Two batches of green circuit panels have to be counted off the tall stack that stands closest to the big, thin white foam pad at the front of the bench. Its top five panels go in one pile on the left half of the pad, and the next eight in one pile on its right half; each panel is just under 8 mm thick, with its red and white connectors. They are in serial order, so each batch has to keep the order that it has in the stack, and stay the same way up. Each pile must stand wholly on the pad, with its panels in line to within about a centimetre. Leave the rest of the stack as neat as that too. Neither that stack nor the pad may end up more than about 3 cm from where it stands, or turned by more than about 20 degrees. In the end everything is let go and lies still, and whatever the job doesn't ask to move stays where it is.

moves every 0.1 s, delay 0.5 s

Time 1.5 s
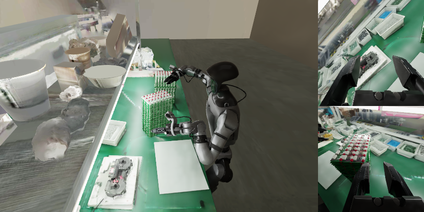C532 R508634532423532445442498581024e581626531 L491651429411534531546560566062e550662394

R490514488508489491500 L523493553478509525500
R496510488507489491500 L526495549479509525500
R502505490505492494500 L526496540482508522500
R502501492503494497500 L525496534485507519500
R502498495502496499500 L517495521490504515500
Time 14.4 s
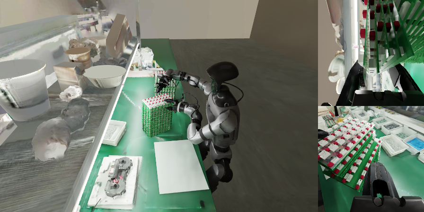C532 R494645518446546429420499560000e559626528 L505646486413505549503600496039e543661425

R504522499 L497486445500505501490
R504523500501499499500 L498489445500506501490
R504522499 L499490445501507500490
R503521499 L502492448501508501490e547482426
R505523500502499498500 L504493450501509501490e562474433
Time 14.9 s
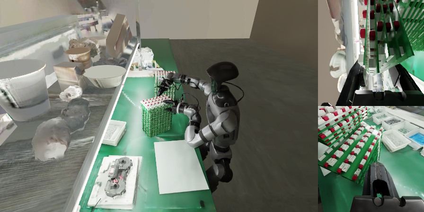C532 R496653520447547429420500560000e560629528 L503642473414507550504600492039e540657413

R504518500 L505493451501510503490
R504515501502499498500 L505489451501510505490
R503510500 L504490453502510505490
R503508500 L503494452502509505490e538451492
R503506500 L504495456503509507490e530492498
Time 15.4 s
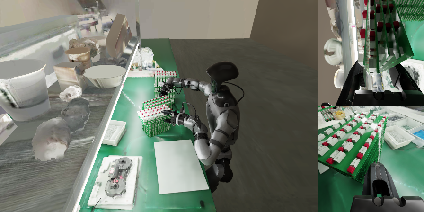C532 R497661519447546429420500560000e561634527 L501644446417513554508599488039e551649382

R503506500 L504495455502508510490
R503506499 L505503457497509510490
R503506499 L512523459496509503490
R502505499 L517535463497508500490
R501503500 L519539466498506500490
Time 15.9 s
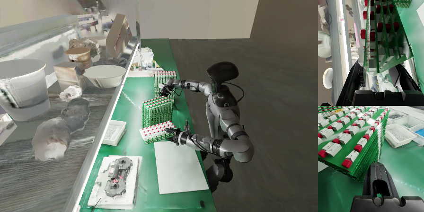C532 R497664519447547429420499559000e560635527 L505654421424522561514598483039e575627367

L522544472498505499490
L524547476497505498490
L524544482497505498490
L524542485497505498490
L522535489498503499490
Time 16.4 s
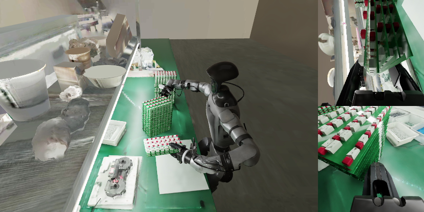C532 R498666519448548429419500559000e560636527 L510662404431518570503597478039e582633367

L519530491498503500490
Re499495501 L516524493
Re499495501 L513520493498501501490
L510513494
L506508494
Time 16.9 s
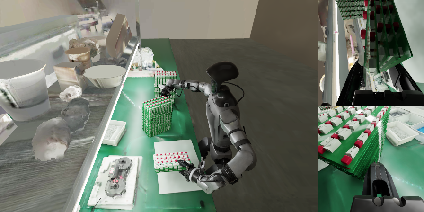C532 R498666519448548429419500559000e560636527 L521683397438523575503596473039e582642368

R500499502 L501501495
R500498502 L499498494
L498495495
L498494495
L498495495
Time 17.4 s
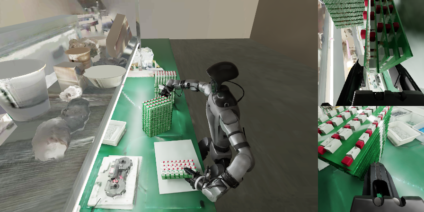C532 R498666519449548429419500558000e560635527 L528694396442526577503595470039e582647370

L498495495
L498495496
L499497497
L499498498
L499499499
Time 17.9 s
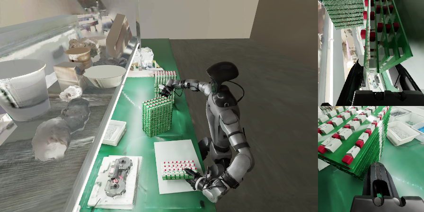C532 R498666519449548429419500559000e560634527 L529695396442526577503595470039e582648370

hold
hold
L500502499
L500503498
L501508497
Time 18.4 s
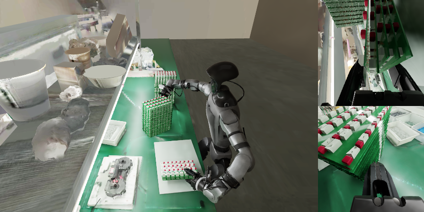C532 R498666519449548429419500559000e560634527 L528694395441525577503596471039e582648370

L503512498
L503512499
L504511499
L503507500500500499504
L502505501
L502503501
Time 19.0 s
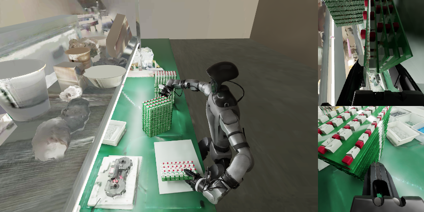C532 R498666519449548429419500559000e560634527 L528695394440524576502596471039e582648370

L502503501
L502503501
L502502501500501499514
L502501501501501499506
L502500501502501499515
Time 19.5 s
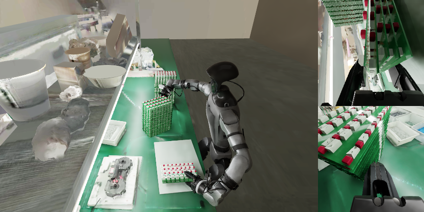C532 R498666519449548429419500559000e560634527 L528697393440524576502596471039e581650371

L501499500504500499510
L501498500505500499520
L502497500505500499515
L504498498504499497516
L505500495502499495510
L509503488500496491505
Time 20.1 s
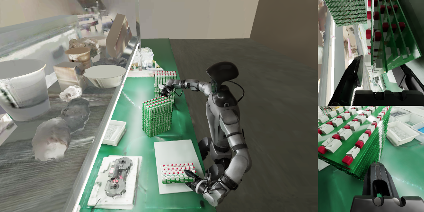C532 R498666519449548429419500559000e560634527 L528696394440522577501596474054e580650371

L512506482496494488500
L514507478495493487500
L513506478495493488500
L515502475496493492500
L519499473497493494500
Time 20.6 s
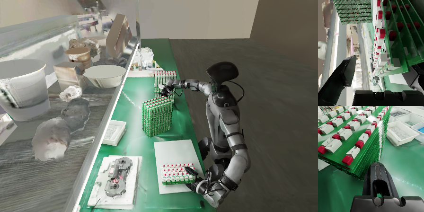C532 R498666519449548429419500559000e560634527 L529694393439517578503598481079e580650371

L517499476498494496500
L513500480498495497500
L509502488498497498500
L507504493497499497500
L506506496497500496500
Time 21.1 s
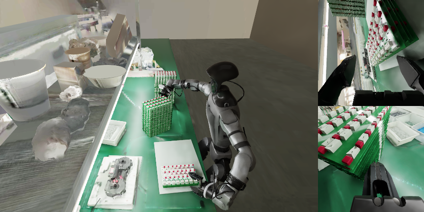C532 R498666519449548429419500559000e560634527 L535695384435528571517596478080e583646369

L505506497497500496500
L505506497498500496500
L505506497498500496500
L504505498498500497500
L504504499
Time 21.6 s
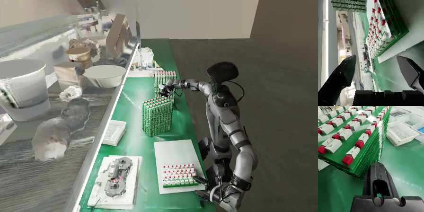C532 R498666519449548429419500559000e560634527 L537693379432528567518596479080e584644369

L502502500
hold
hold
hold
hold
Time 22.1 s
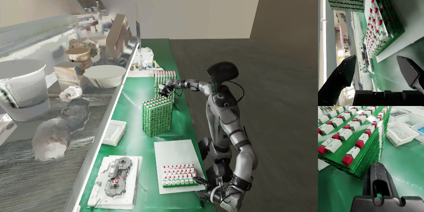C532 R498666519449548429419500559000e560634527 L538694378432530567521595477080e584644369

L494494499501499500500
L487488498
L470473499505496500500
L457462501508494500500
L449454511513492499500
L447452520516491497500
L449453535518491496500
L450452544519491497500
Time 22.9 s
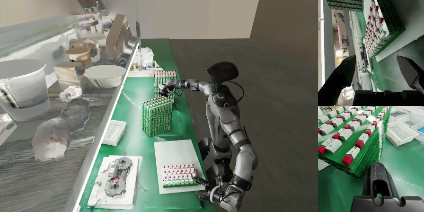C532 R498666519449548429419500559000e560634527 L536693377432532566523595477080e583642368

L454455552518491499500
L456459556517491499500
L462465561514492500500e496511501
L466468564512493500500e491525503
L474474567508494501500
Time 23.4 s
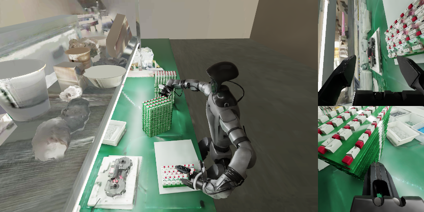C532 R498666519449548429419500559000e560634527 L517677385427528563531595494080e579637367

L478477569504496503500
L485485571500496504500
L489487572496497506500
L494491571492497508500
L497491571491497511500e451533555
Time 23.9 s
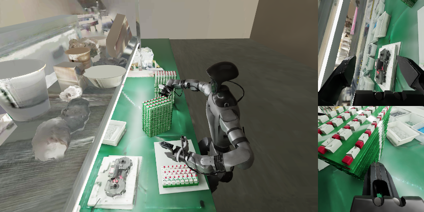C532 R498666519449548429419500559000e560634527 L499662411421516559531594516080e576639368

L503495568489496512500e458526561
L506493566489496514500
L511495558489496513500
L514495554491497513500
L518496546494497511500
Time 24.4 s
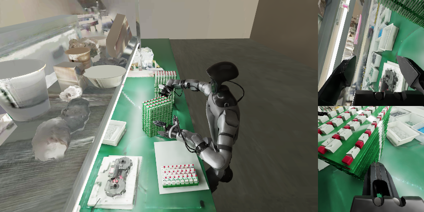C532 R498666519449548429419500559000e560634527 L492657443418512556525596516080e558656381

L520495541496498510500
L520495532498498509500
L520494529500499508500
L517491523501500507500
L513491516502500505500e512506517
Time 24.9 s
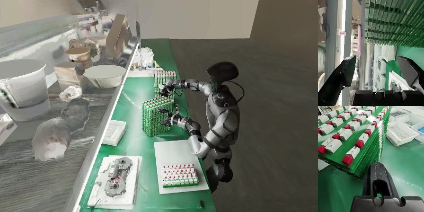C532 R498666519449548429419500559000e560634527 L496659471415510551512599500080e545664406

L508489510502501504500e509505509
L506485509503502504500
L503482507504502505500
L504484507504502504500
L504484507504502504500
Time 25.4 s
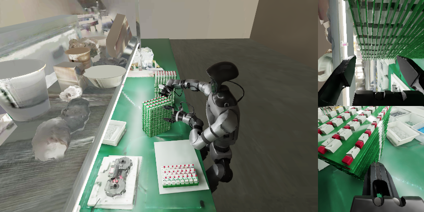C532 R498666519449548429419500559000e560634527 L503662482412507547505600494080e547665420

L504485507504502503500
L503488505503502503500
L502492504502501502500
L502495503
L501497501
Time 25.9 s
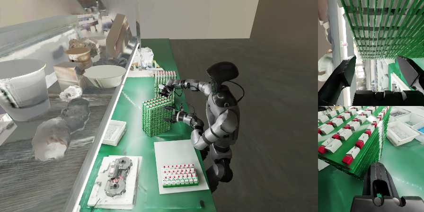C532 R498666519449548429419500559000e560634527 L504662483412507547504600493080e549667422

hold
hold
hold
hold
R498501497 L499501502
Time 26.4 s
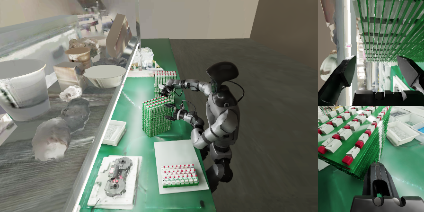C532 R498666519449548429419500559000e560634527 L505659485413503548501600496080e549667423

R497501495 L497501503
R497501491 L494500507
R498501488500498499500 L492500510
R499501488500497499500 L493501509
R500501490500496499500 L493502506
R501500492500496500500 L496501503
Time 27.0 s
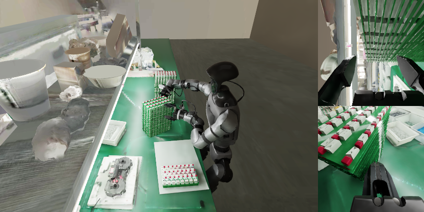C532 R497666519448548429419500559000e560634527 L505659485412503548501600496080e549666423

R502501491500496500500 L498500502
R502501489500495500500
R502502487499494500500
R503503486499494499500
R503504484498494499500
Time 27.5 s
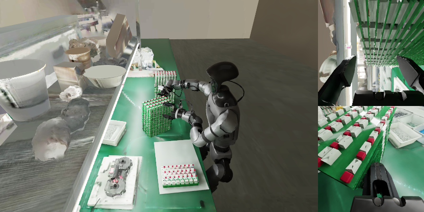C532 R496666516450549429418499557000e560634527 L502659488412503548501600496080e549666425

R503504482498493499500
R504505481497493499500
R505505480497493499500
R506505479497493499500
R507505479497492498500
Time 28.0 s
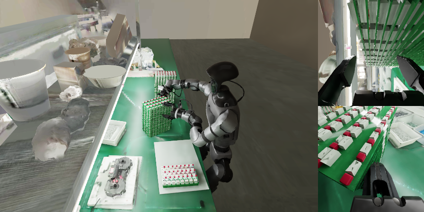C532 R496666515450550429418498557000e560633527 L502659488412503548501600496080e549666426

R507505477496492498500
R507505477496493498500
R507505477496493498500
R507504478496493497500
R507504478496493497500
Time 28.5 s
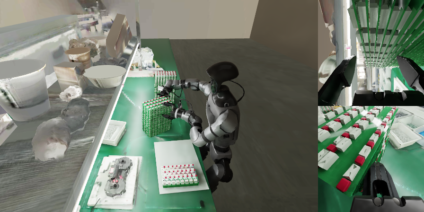C532 R495666514449550430417496556000e561633528 L502659488412503548501600496080e549665426

R507504480497493498500
R507503482497494498500
R506503484496494498500
R506502485496494498500
R506502486496494498500
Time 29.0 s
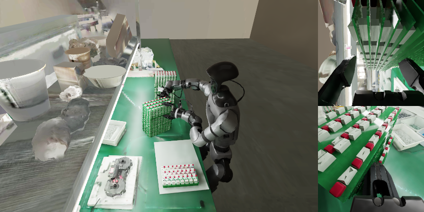C532 R496666510451550429416496555000e562633528 L502659488412503548501600496080e549665426

R506502486496494499500
R505502487496494499500
R505502487496494499500
R506502487496495499500
R506502487497495498500
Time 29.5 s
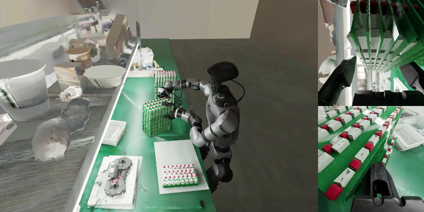C532 R496666509452551429416496554000e562632528 L502659488412503548501600496080e549665426

R506502486497494498500
R506502486497494498500
R506502487497494499500
R505502487497494499500
R505502487497494499500
R505502487497494499500
R506502486497494499500
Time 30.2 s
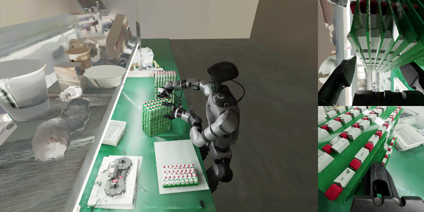C532 R496666509452551429416497554000e562632528 L502659488412503548501600496080e549665426

R506502486497494499500
R507502484497494499500
R508502483496494499500
R509502482496494499500
R509502482496494498500
R509502483496494498500
R508502484496494498500
R507502486496495499500
R507502486496494499500
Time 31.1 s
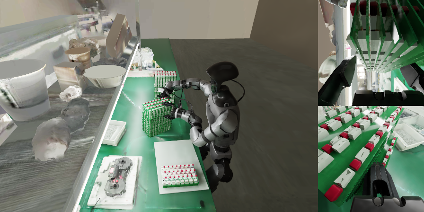C532 R497666508451551429416496555000e563632529 L502659488412503548501600496080e549665426

R507502486496494498500
R507502486497494498500
R507502486497494498500
R507502486496494498500
R506502487496494499500
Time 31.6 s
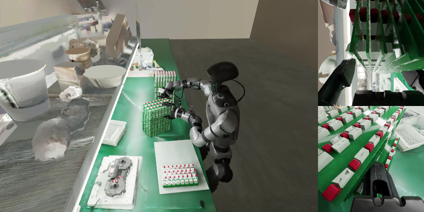C532 R497666507451551429416496555000e564632529 L502659488412503548501600496080e549665426

R506501487496494499500
R506502487497494499500
R506502487497494498500
R506502487497494498500
R507502487497494498500
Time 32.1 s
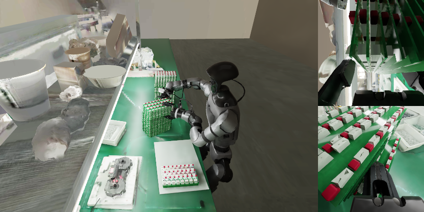C532 R497666507452551429416496554000e564631529 L502659488412503548501600496080e549665426

R506502488497494499500
R506502488497494499500
R506502488497495499500
R506502488497495499500
R505501490497494499500 L501500500
R504501492496494498500 L502500500
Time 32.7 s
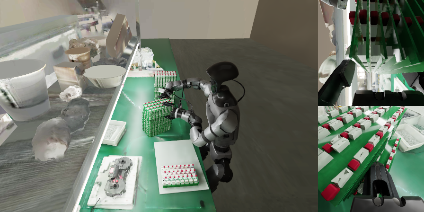C532 R497666507452551428416497554000e564632529 L502659488412503548501600496080e549665426

R503499498497495498500 L504500500
R502498504498496499500 L507500500
R504494510499496500500 L507500499
R506490514 L506499499
R509487518500500500500 L504499499501500500486
R512485518500502501500 L502500499501500500486
R516483518499504501500 L502500500501500500480
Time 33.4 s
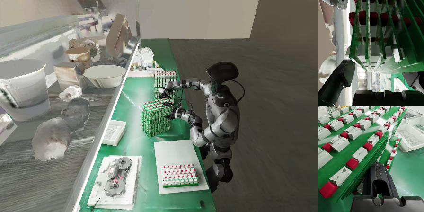C532 R498666507454550426415499552000e563632529 L502659488412503548501600496080e549666426

R518482516498505501500 L501497500501500501486
R518481514498505502500 L501495500501500502488
R518480514498506502500 L501495500501500502488
R517480513498506503500 L501491500501500502488
R516480512498506504500 L501488500
